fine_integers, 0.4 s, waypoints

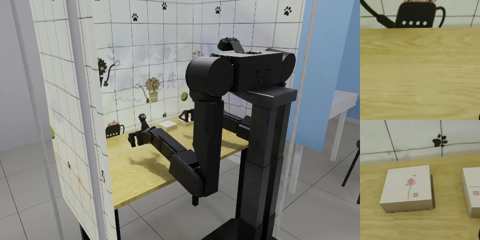R 501 -140 105, 93 12 -35, 8 -99 -14, 99. L 447 221 93, 93 -3 -36, -2 -100 2, 99. Camera -562 792 598, 72 -60 -34, -64 -77 0
50104,-13983,10500,-24559,272,-16849,9938,44664,22076,9344,25704,-146,17621,9910

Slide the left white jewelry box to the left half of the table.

53570,-9817,8153,-25850,-828,-15775,9936,44587,21877,9423,25704,-146,17621,9910
